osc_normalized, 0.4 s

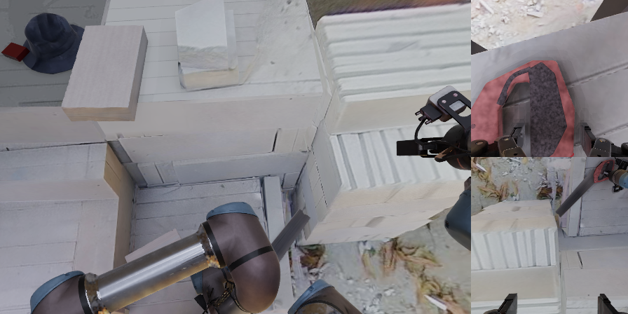R 378 -385 926, 47 -2 -88, 2 100 -1, 88. L 266 -21 33, -7 2 -100, 28 96 0, 66. Camera 69 1 1480, 47 -3 -88, -4 -100 2

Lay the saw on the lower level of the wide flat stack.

[0.000, 0.000, 0.000, 0.000, 0.000, 0.000, -1.00, 0.000, -0.001, -0.007, 0.000, 0.000, 0.000, -0.52]
